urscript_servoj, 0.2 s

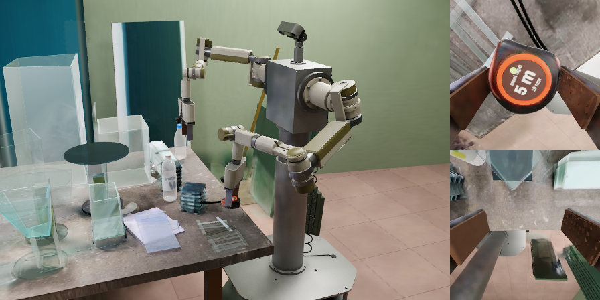R joints 4 46 -112 -86 -91 -113, 424 -286 253, 0 0 -100, 0 -100 0, 83. L joints 19 62 -104 112 -80 143, 356 139 94, 8 -8 -99, -65 -76 0, 70. Camera 945 1676 913, -32 -88 -34, -94 34 0
servoj([0.0744, 0.7997, -1.9491, -1.5064, -1.5943, -1.9696]) # right
rq_move(4) # right
servoj([0.3279, 1.0903, -1.8135, 1.9570, -1.3998, 2.4988]) # left
rq_move(44) # left

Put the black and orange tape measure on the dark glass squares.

rq_move(0) # right
servoj([0.2019, 1.1592, -1.7213, 1.8539, -1.4136, 2.4580]) # left
rq_move(79) # left
